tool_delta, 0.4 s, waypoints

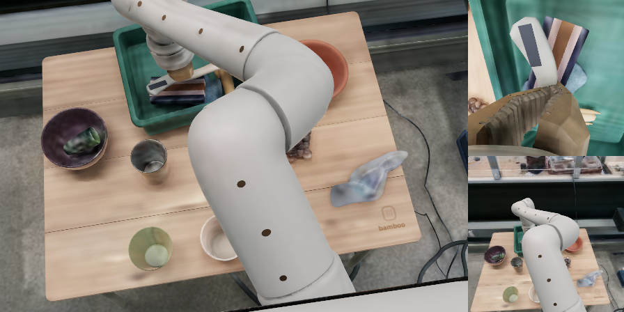R -111 995 577, 15 98 -13, -28 17 95, 22. Camera 1082, 0 93 36, 100 0 0

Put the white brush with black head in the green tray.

R504500507500500499478
